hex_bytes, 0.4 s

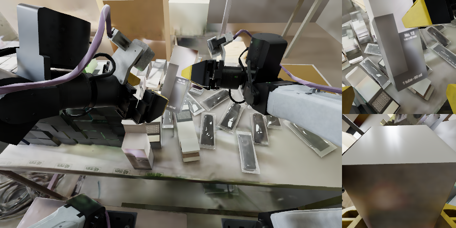R 35 267 349, -97 6 23, 21 70 68, 47. L -61 246 268, 61 55 57, 69 -1 -72, 93. Camera 550, -3 78 63, 100 4 0

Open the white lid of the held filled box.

7238467C18377654AC8B080679089952F78F98B023
